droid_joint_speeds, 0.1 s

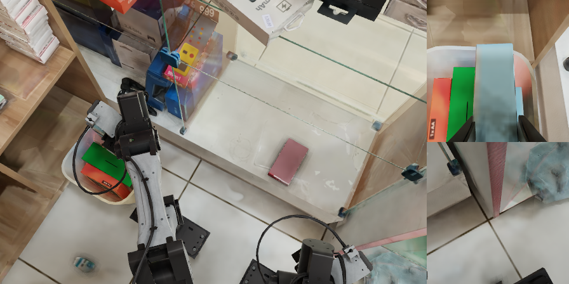R joints 22 21 45 -89 27 42, 92 -215 172, 53 -27 -81, -45 -89 1, 98. L joints 45 52 41 -44 -29 -38, 108 394 163, 1 70 -72, 100 3 4, 27. Camera -73 -11 1065, 30 18 -94, 51 -86 0

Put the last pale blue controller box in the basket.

[0.00, 0.00, 0.00, 0.00, 0.00, 0.00, 0.00, -0.01, 0.02, -0.07, 0.08, -0.02, -0.01, 0.86]
